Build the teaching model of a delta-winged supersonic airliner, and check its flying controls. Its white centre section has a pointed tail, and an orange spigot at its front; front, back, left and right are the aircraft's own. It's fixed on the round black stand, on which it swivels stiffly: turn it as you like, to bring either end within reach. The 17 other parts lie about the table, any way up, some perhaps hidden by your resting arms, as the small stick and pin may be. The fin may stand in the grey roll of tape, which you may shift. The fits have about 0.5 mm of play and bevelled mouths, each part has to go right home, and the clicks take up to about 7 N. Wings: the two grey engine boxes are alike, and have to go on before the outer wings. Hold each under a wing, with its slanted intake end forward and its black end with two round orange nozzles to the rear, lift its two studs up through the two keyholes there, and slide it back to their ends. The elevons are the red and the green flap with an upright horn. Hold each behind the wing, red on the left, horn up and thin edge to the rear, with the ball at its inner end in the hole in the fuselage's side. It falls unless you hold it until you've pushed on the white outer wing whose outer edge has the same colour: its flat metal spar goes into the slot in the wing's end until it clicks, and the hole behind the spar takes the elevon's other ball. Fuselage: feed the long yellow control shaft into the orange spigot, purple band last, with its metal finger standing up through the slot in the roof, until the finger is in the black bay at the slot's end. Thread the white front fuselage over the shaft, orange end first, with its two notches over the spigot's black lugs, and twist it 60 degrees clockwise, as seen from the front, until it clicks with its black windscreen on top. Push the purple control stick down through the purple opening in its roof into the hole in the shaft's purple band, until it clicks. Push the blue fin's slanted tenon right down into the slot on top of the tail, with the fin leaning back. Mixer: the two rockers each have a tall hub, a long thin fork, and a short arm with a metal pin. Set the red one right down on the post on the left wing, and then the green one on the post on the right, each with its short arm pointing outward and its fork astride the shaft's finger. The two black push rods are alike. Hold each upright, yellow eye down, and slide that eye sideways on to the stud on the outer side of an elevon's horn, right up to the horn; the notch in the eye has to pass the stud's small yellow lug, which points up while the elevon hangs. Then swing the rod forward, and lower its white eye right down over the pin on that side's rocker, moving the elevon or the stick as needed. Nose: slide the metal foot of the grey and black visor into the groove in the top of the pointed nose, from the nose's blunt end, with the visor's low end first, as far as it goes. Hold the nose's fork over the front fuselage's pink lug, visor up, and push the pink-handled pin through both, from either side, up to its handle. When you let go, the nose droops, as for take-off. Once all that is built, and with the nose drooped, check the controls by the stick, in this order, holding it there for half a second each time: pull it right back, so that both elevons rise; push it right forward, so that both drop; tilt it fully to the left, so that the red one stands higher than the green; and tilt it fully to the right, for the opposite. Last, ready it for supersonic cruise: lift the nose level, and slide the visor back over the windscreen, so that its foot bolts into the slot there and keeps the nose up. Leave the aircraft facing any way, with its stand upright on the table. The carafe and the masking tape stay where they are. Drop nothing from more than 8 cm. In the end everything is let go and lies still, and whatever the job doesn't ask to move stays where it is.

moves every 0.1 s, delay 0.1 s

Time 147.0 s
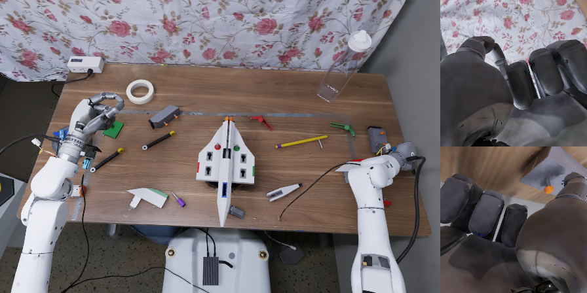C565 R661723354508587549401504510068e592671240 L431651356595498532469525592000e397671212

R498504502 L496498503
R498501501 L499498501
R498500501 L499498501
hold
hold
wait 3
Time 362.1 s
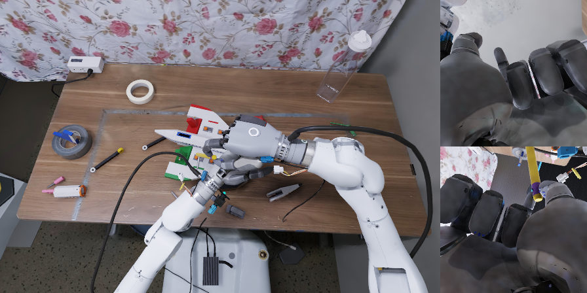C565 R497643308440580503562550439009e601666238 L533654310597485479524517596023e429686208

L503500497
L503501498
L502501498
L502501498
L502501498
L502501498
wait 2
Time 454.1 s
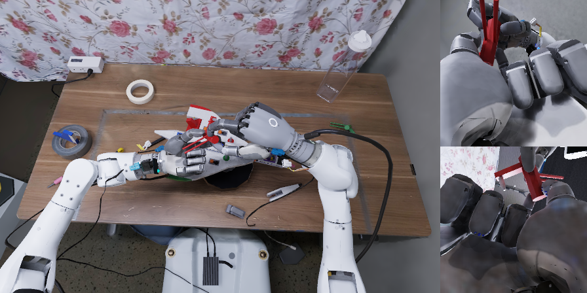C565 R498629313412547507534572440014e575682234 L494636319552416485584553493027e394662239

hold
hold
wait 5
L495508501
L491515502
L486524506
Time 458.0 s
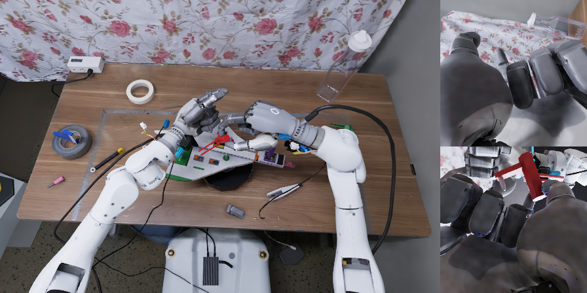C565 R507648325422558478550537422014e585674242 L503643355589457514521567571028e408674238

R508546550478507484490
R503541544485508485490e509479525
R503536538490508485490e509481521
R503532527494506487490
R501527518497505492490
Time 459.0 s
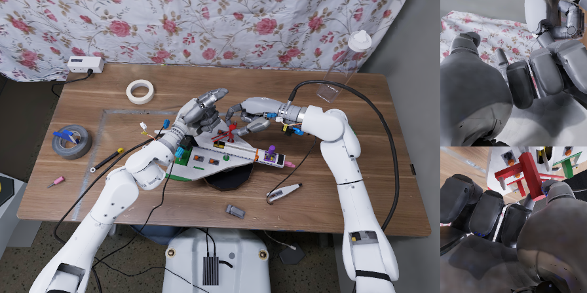C565 R511676347436572472540500409014e588666253 L503643355589457514521567571028e408674238

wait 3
R499502500500500501490
R499505500
R500506500
R500505500
R500504500
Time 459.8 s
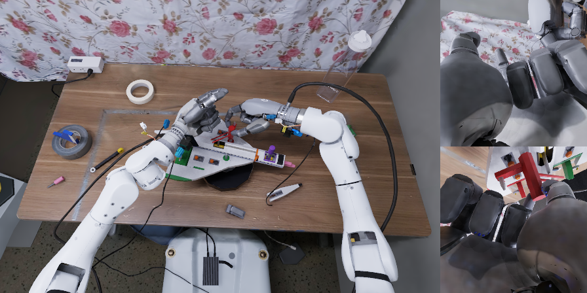C565 R510677347436571472540500409014e588666253 L503643355589457514521567571028e408674238

R500505500
R500505500
R500506500
R500506499
R500508499
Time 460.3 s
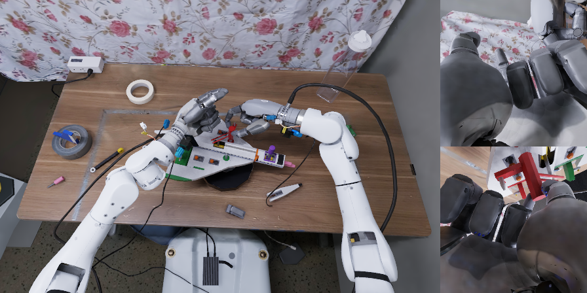C565 R510678347436571472541501409014e588666253 L503643355589457514521567571028e408674238

R500500500500500500490
R500500500
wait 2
R500502500
R500503500
R500503500
R500503500
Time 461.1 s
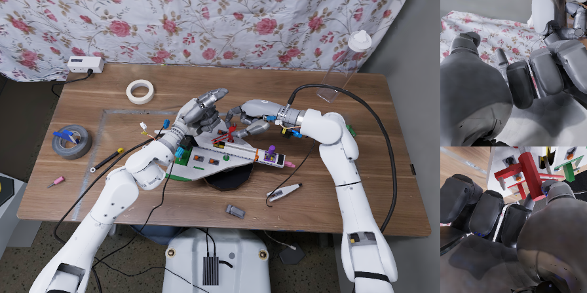C565 R511679347435571473541502409014e588666253 L503643355589457514521567571028e408674238

R500503500
R500503500
R500503500
R500503500
R500503500
R500503500
R500503500
R501504499
R501504499
R501504500
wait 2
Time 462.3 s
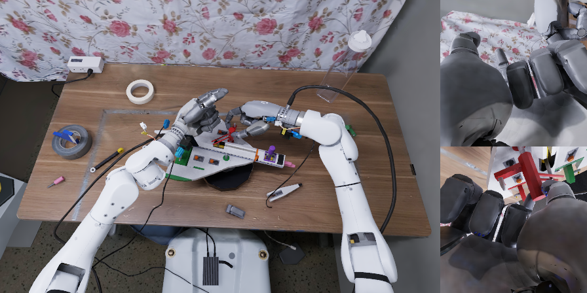C565 R511680347435571472541501409014e588667252 L503643355589457514521567571028e408674238

hold
hold
hold
R500501500
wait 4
R501501500499501501490
R501502501498502503490
R501504501498501502490
R501506500
R500505500
R500506500
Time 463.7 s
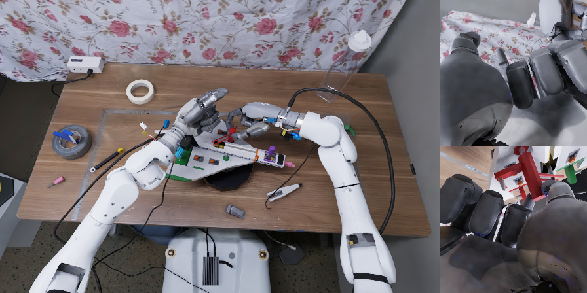C565 R511682347434569472540501408014e587667252 L503643355589457514521567571028e408674238

R500508500
R500506500
R500505500
R500504500
R500503500
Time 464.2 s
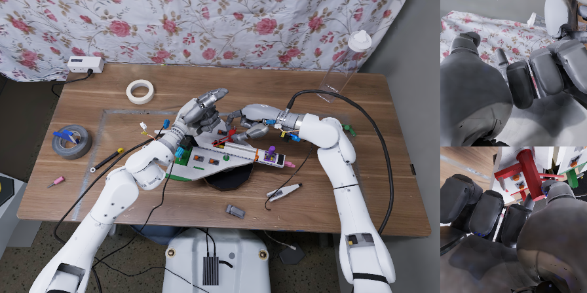C565 R511684347434570472540500408014e587667252 L503643355589457514521567571028e408674238

hold
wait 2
R500500500500500501515
R500500500500500501515
R500500500500500500512
hold
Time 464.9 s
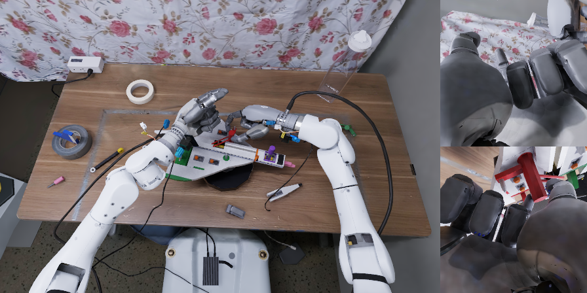C565 R511685347434569472540500408024e587667252 L503643355589457514521567571028e408674238

hold
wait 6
R506494503 L491505498
R513487505 L483509497
R521482510500502501500 L471514496
R525480512499503502500 L465516496
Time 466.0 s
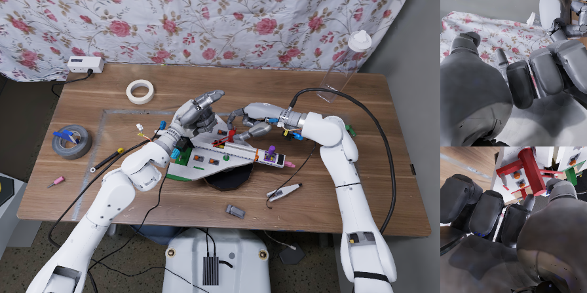C565 R514680348433569472540501408024e588667252 L498645354589457512522567571028e404672234

R528489513494508510500 L453515500505495504500
R531498514490513517500 L445511503510492507500
R534512512486517521512 L434509504513490511500
R534516510485519524512 L428509504515488514500
R535518510484519526507 L424508504515487517500
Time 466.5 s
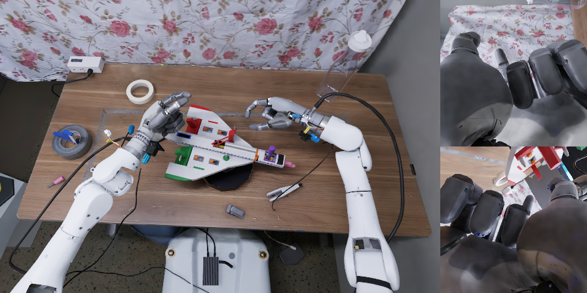C565 R529677355411541481519495402034e588670247 L470648356593468517503553585028e395668224

R534520509484519526500 L425508502513488518500
R534520509485519526500 L431506501511490517500
R533520508485519526500 L437505500510491516500
R533521508485519526500 L449504499507492514500
R533521507485518526500 L457504499505493512500
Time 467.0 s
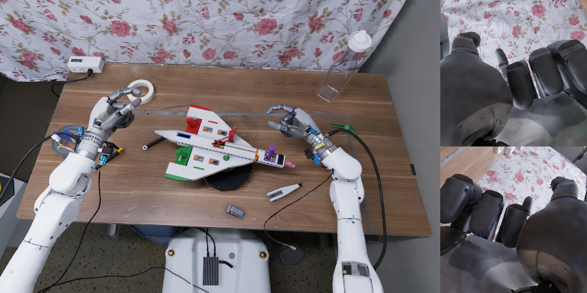C565 R546684361401493509494473404035e581679234 L439650357595490529475531592028e388661216

R533520506486518527500 L471502498503496509500
R533520507486518527500 L479502499502497506500
R532520506486517527500 L490501499501499503500
R532519506486516527500 L496502499
R533519506486516528500
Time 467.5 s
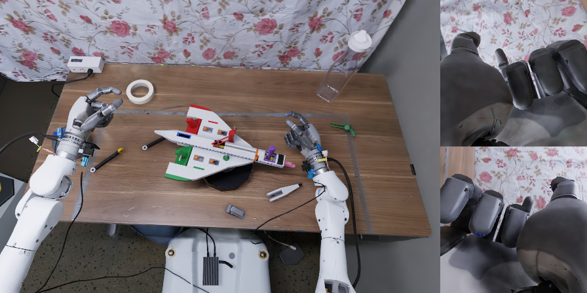C565 R562692365422454543486446417035e570685225 L430650357594498533469525592028e385658214

R534519506487515528500
R534518505487514529500
R535517505487514529500
R535517504487513529500
R536517503487512529500
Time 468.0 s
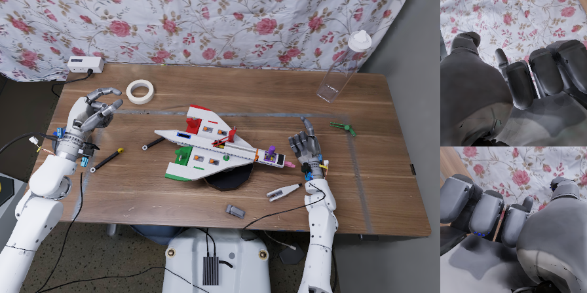C565 R579701368467438571502425434035e559687222 L430651357594498533469525592028e385658214

R537516502487511530500e490500502
R538513502487510530500e494499505
R536514501487507529500
R537513500488507530500
R540513498488507530500
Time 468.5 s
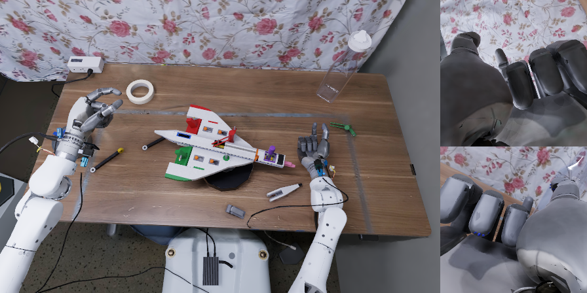C565 R596710368511451586538422451035e554686226 L430651357595498533469525592028e385658213

R541513497488506531500e508496519
R542514496489506531500e516495520
R542517494489505530500
R540517494490505529500
R539515496491505527500
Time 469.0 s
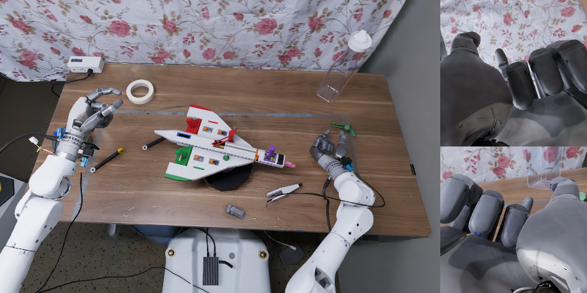C565 R614718365538483591573445460035e560684235 L430651357595498533469525592028e385658213

R531512498494504522500e529493512
R525509499495503517500e530495504
R515516501495501509500
R510517506497500505500
R505511509
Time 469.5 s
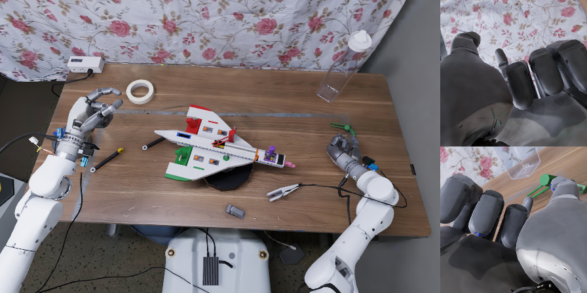C565 R624724366544501590584463460035e570680240 L430651357595498533469525592028e385658213

R505506508e519496499
R502503505e513499495
R499507499
R498506498
R500503499
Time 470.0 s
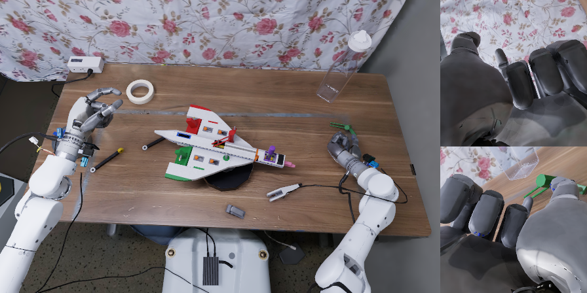C565 R626725368544501590584464459035e575679241 L430651357595498533469525592028e385658213

R500503499
R500503499
hold
hold
hold
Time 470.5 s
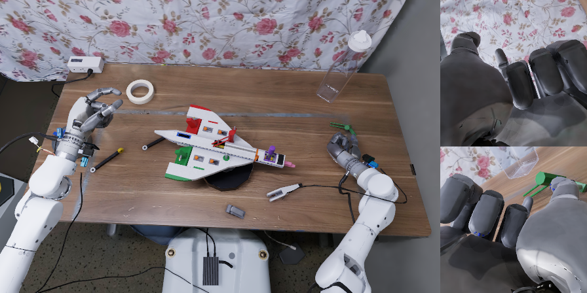C565 R626725368544501590584464460035e576678242 L430651357595498533469525592028e385658213

hold
R501501506499502499500
R503502513498504498500
R503499520
R504498523500501500500e515487516
R506498519e518487513
R504499513
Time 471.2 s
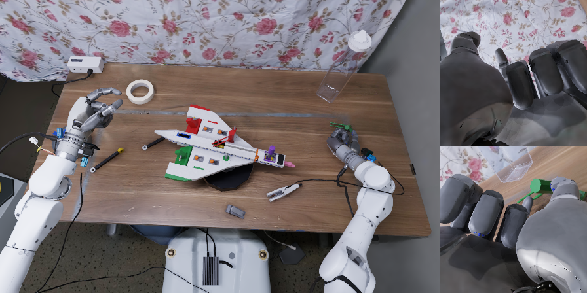C565 R629726375548502588581461457035e578675246 L430651357595498533469525592028e385658213

R501499507499499500463
R500498504500500500463
R499498502500500500489
R499499501500500501489
R498499501500500501489
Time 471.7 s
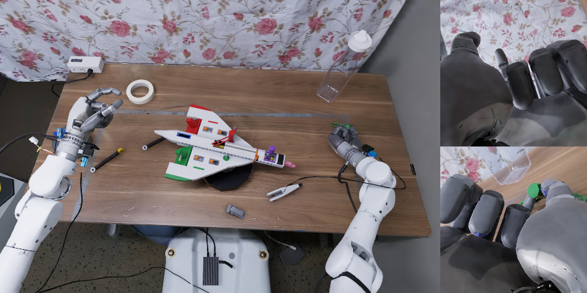C565 R630727377548503588581461457013e581673248 L430651357595498533469525592028e385658213

R499495501
R499492501
R501484501
R501478500
R501474500e503505489
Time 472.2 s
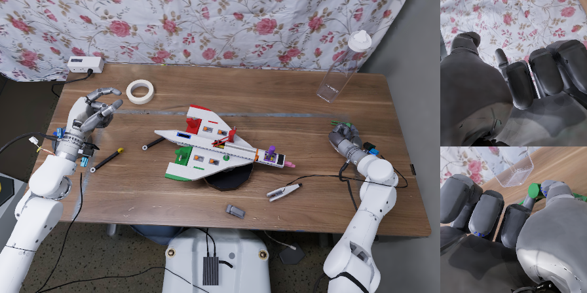C565 R629721377547504588582461458013e580674247 L430651357595498533469525592028e385658213

R501475500e506504488
R500489498
R499498498
R499501499
hold
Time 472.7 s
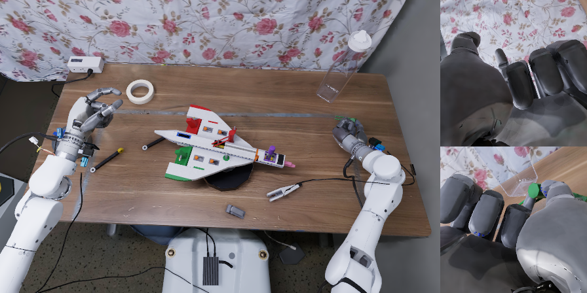C565 R629715377548503588582461457013e581675244 L430651357595498533469525592028e385657214

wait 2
R497499499501498496490 L507502501501502503500
R493498499502496491490 L514504503502505507500
R487498499502493485490 L525507505503510513500
R483497499502491480490e510505481 L531508508503512518500
R477496499504488475490e513504477 L539509510504515523500
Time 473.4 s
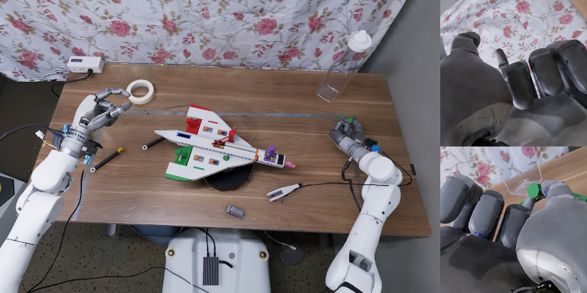C565 R626713377540492591576448462013e582676240 L438655357597514521476518596028e385655221

R471497497505486471490 L544510510504518526500
R467498495505484471490 L546510511504519527500
R466496494505483471490 L545508511504519528500
R468494494506482471490 L545506510504519528500
R467494494507482472490 L545504510504518528500
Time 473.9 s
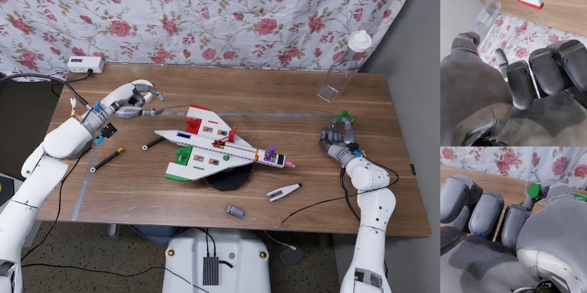C565 R612709376504470595548417472013e589677231 L461664360580559493504507600028e386649241

R468494493507481472490 L546503509504518528500
R468494493507480473490 L546503508504518528500
R469493493506479474490 L545504507504516528500
R469493493506479474490 L545505505503515529500
R469491492507478475490 L541511501503513525500
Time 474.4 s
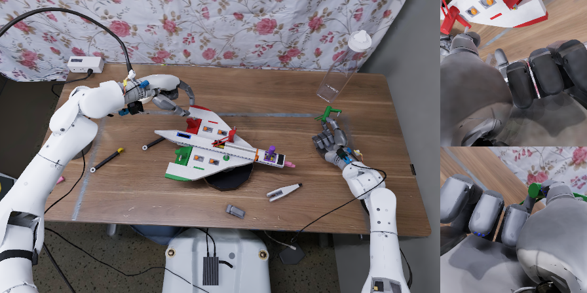C565 R597706374457469584513405472013e599671227 L481671362535591479528512595028e395642263

R469491492507477476490 L537515499503511520500
R470490492506476476490 L522524496501506511500
R470488493506476476490 L514528494500502503500
R470487493506476477490 L505525496
R469486492506475477490 L504521494
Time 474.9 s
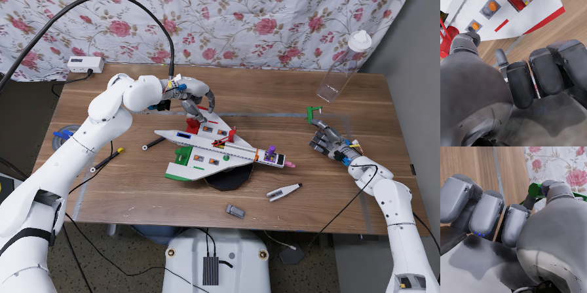C565 R582702369417489555486409461013e608660231 L491682361517596479534514593028e403640272

R470485491505474477490 L503509497
R470484491505474478490 L502503499
R470483492505474478490
R469483491505474478490
R469481491505474479490
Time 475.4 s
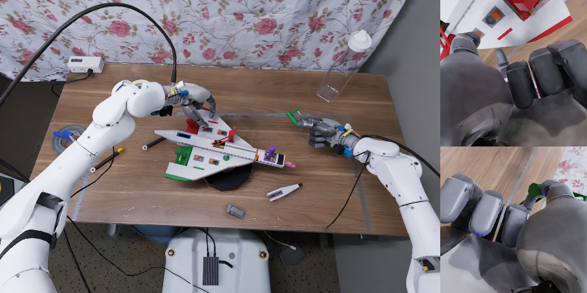C565 R568697364404524513473421445013e614648240 L491684360517596478534515593028e403642271

R468480490505474479490
R468480489505475478490
R467479489505474478490
R467479488505474478490
R466479489505475478490
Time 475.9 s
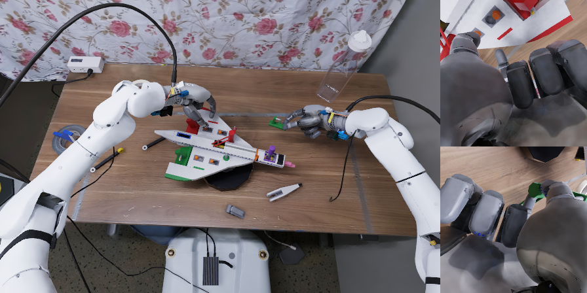C565 R554690357425561475473437427013e613636252 L492684360517596479534514593028e403642271

R465479487505475478490
R464479486505475477490
R465479486506476476490
R464480486507476476490
R465481485507477476490
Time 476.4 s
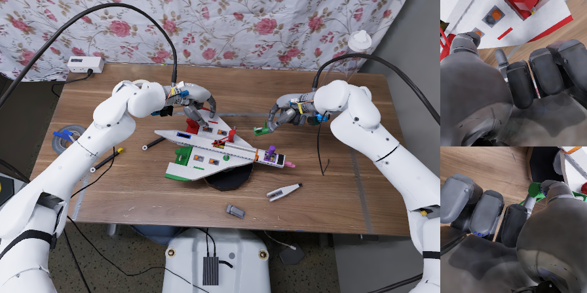C565 R540682351472587459483453413013e607626265 L492684360517596479534514593028e403642271

R466482484508477476490
R467483484509477476490
R469485483510477476490
R470487483512477476490e475461521
R471488483513477476490e473457519
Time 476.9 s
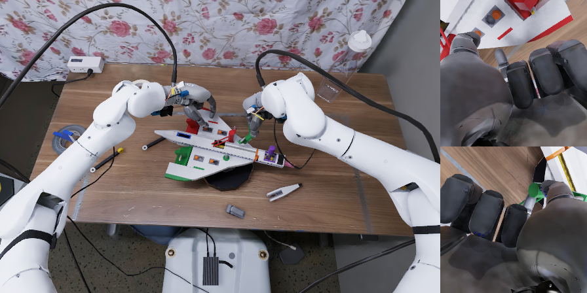C565 R524676343524593473502471404013e596614277 L492684360517596479534514593028e403642271

R475487485516477477490
R475488484516477478490
R476494481516477480490e472466510
R476496481516476482490e471463508
R482497484515477484490
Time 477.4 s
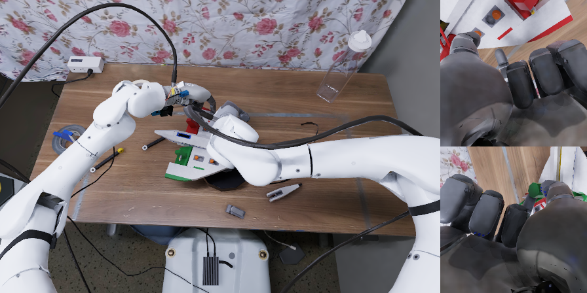C565 R512672336559579516535493406013e583599284 L492684360517596479534514593028e403642271

R484500486514479486490
R489506488510485490490
R493512489506489493490e477479502
R498513495503495496490e480480501
R501510501502498498490
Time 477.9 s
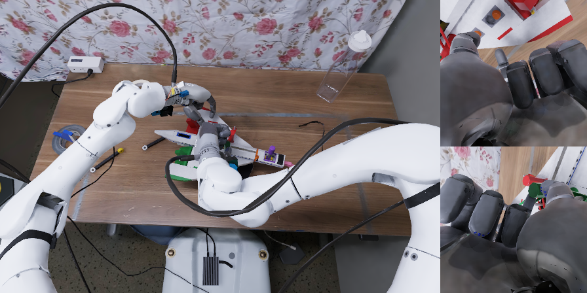C565 R506675331563565542556500417013e575591285 L492684360517596479534514593028e403642271

R501506502
R501502501e495495500
Re495494500
R499497501
R499498501
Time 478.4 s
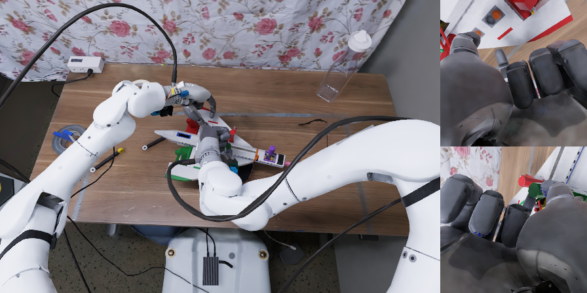C565 R506677331563565542556500417013e572588285 L492684360517596479534514593028e403642271

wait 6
R499501500500501502490
R499502499500502505490
R499504498500501505490
R501505498499501505490e496491498
R501506499499501503490e491487498
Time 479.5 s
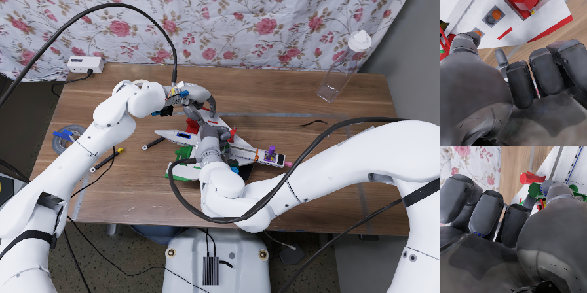C565 R506678331559570540554503416013e572588285 L492684360517596479534514593028e403642271

R501501502
R501504501
R501507501
R500508500e491499501
R500509501e490499501
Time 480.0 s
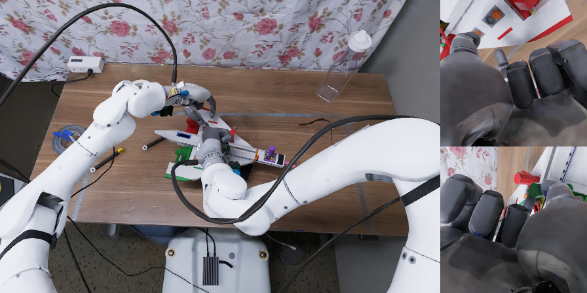C565 R506680331559570541554504416013e569586285 L492684360517596479534514593028e403642271

R500505501
R500504501
R500504501
R501506501
R501507501
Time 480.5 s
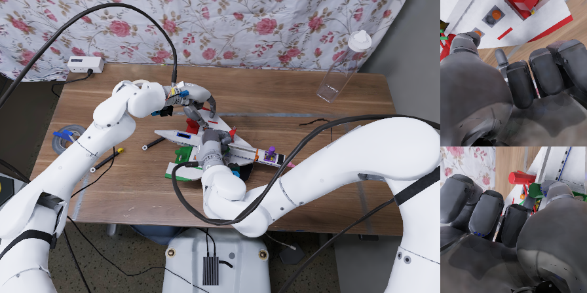C565 R506683331559569541554504416013e567586286 L492684360517596479534514593028e403642271

R500507501
R500506501
R500504501
hold
hold
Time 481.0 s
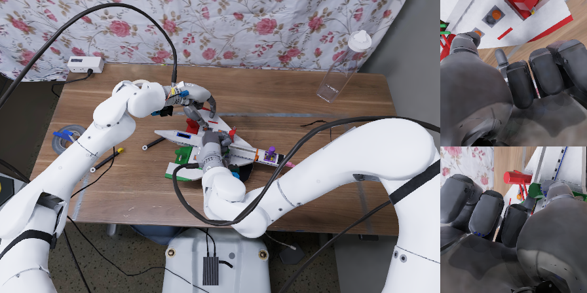C565 R506685331559569541554504416013e566588286 L492684360517596479534514593028e403642271

hold
R500500501500500500515
R500500500500500500515
R500500500500500500512
hold
hold
